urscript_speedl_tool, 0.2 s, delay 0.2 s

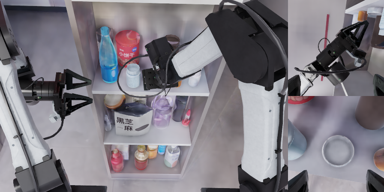R 59 586 574, -10 77 63, 99 -1 16, 68. L -157 514 452, 97 19 17, -19 14 97, 84. Camera 283, 2 76 65, 100 -2 0

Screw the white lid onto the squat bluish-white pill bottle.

speedl(in_tool([-0.003, -0.015, 0.099, 0.00, 0.00, 0.00]), a=5) # right
rq_move(83) # right
speedl(in_tool([-0.001, -0.004, 0.002, 0.01, -0.01, -0.02]), a=5) # left
rq_move(39) # left
